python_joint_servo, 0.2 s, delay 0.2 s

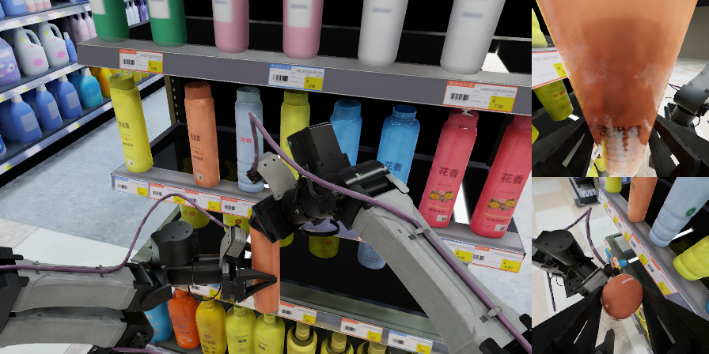R joints 47 61 77 -57 -11 -13, 176 5 339, 36 67 -65, 90 -44 4, 49. L joints -35 42 6 33 32 -2, 173 -1 212, 39 -92 -5, -92 -39 6, 59. Camera -325 -160 765, 80 26 -55, 31 -95 0
right.servo_j([0.818, 1.071, 1.352, -1.003, -0.192, -0.224])
right.gripper.move(0.049)
left.servo_j([-0.615, 0.741, 0.113, 0.576, 0.556, -0.031])
left.gripper.move(0.059)

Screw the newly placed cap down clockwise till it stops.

right.servo_j([0.939, 1.067, 1.333, -0.976, 0.038, -0.043])
right.gripper.move(0.006)
left.servo_j([-0.793, 0.656, 0.115, 0.485, 0.179, -0.051])
left.gripper.move(0.019)
